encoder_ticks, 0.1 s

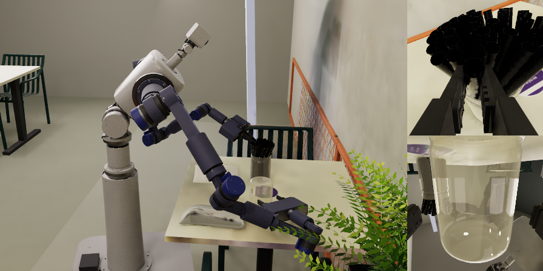R joints -12 53 51 -43 127 108 61, 572 -338 77, -30 95 -11, -95 -31 0, 82. L joints 34 96 -42 -111 9 59 -4, 589 46 187, 72 -55 -43, -65 -74 -13, 9. Base. Camera 125 -1829 912, 11 93 -34, 99 -12 0
1911,2654,2630,1557,3493,3280,2739,82,2431,3142,1568,782,2151,2723,2003,9,0,0,2048

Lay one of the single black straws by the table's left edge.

1942,2636,2636,1589,3495,3326,2743,77,2416,3157,1574,739,2151,2789,2005,6,0,0,2048
